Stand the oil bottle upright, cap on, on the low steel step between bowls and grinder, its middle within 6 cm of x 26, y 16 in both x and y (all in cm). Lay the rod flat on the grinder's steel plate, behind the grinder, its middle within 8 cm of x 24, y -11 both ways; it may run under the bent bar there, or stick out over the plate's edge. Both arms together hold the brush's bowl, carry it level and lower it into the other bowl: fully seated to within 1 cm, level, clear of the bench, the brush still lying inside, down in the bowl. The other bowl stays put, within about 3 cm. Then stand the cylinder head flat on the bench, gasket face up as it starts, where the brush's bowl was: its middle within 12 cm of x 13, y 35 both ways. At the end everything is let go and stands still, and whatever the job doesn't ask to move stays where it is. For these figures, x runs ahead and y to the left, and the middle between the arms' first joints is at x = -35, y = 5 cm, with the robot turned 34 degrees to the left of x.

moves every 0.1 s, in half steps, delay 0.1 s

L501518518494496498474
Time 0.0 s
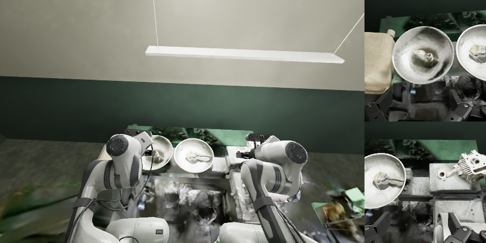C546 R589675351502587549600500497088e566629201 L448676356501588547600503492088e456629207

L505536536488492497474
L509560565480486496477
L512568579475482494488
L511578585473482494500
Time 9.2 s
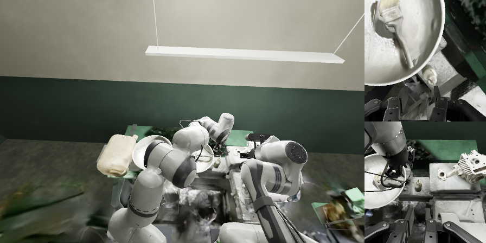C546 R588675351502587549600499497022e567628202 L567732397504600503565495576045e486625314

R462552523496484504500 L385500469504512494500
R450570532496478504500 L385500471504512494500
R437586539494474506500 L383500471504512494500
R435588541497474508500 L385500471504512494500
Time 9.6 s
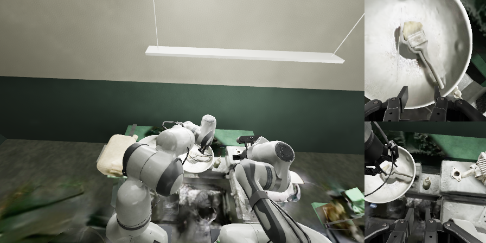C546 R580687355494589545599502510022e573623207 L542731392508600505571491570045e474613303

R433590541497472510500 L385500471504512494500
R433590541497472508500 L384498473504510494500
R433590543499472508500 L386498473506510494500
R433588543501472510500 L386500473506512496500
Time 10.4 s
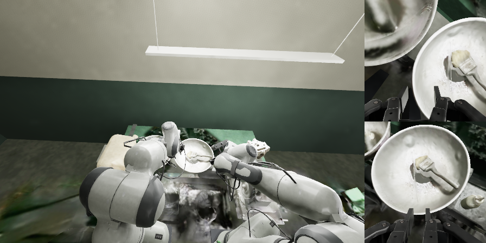C546 R551726371466588533586514550022e589605254 L492731382515599509581483556045e460604279

R443588540502484506500 L416500478504508496500
R445592542502486506500e388506637 L447498488502506498500
R455572544506490504500e431512616 L486500495
R461564541508492501500e464522607 L496500496
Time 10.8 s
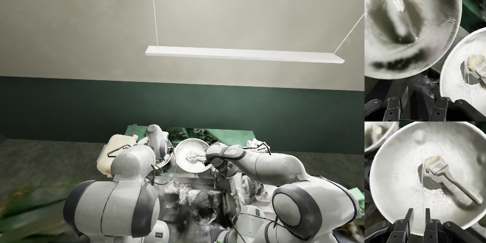C546 R542740375459587529580519557022e586605276 L476731379517598510584480551045e457603273

R469554535506496500500e497526591
R464582533504496498500e550556627
R472570524e548550605
R483558513e534540578
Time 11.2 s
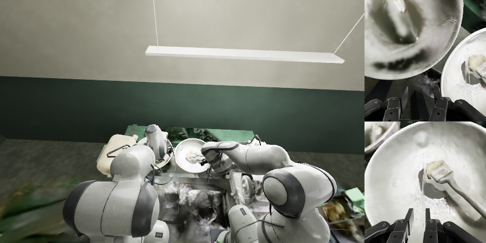C546 R536747380457585531578518560022e585609288 L476731379517598510584480551045e457603273

R498532504e511520537
R502498506
R500494502
hold
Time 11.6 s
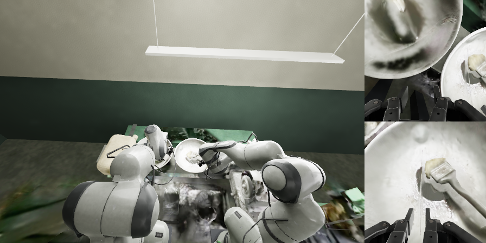C546 R535753382458586530578517560022e589613297 L476731378518598510584480551045e457603272

hold
hold
R488524505
R477548512
R469566520500502500500
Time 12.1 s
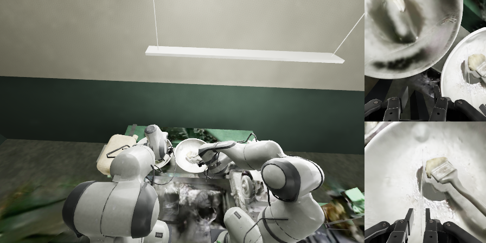C546 R533755382458586530578517560022e590615300 L476731378518598510584480551045e457603272

R474566526
R478550524
R479540518
R491518509
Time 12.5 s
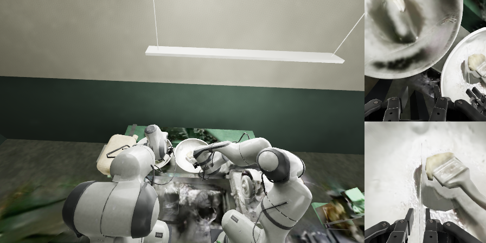C546 R528767386458586530578517559022e596628315 L476731378518598510584480551045e457603272

R498506504
hold
hold
hold
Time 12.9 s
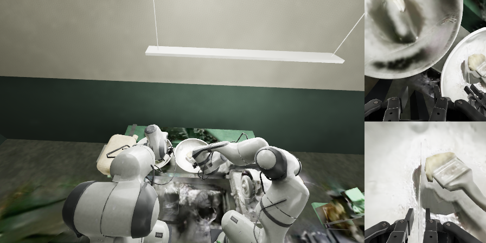C546 R527769386459586530579517559022e596630317 L476731378518598510584480551045e457603272

R500500500500500500478
R500500500500500500478
R500500500500500500481
R500500500500500500491
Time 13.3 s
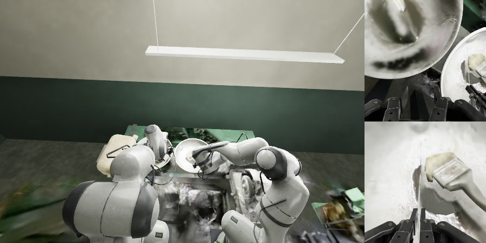C546 R527769386459586530579517559006e596630317 L476731378518598510584480551045e457603272

R500500500500500500495
R500500500500500500495
R500472498498510502495
R500444496496518502495
R501412492494524502495
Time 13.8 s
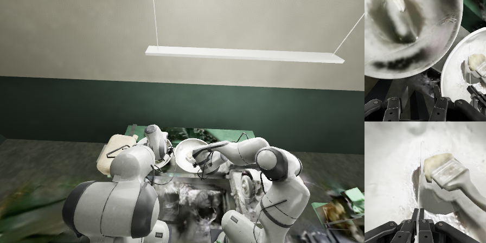C546 R527766387459586532581518555005e593627314 L476731378518598510584480551045e457603272

R503402486490530503495
R520402478484536497495
R536410471479542492495
R563424457472550480495
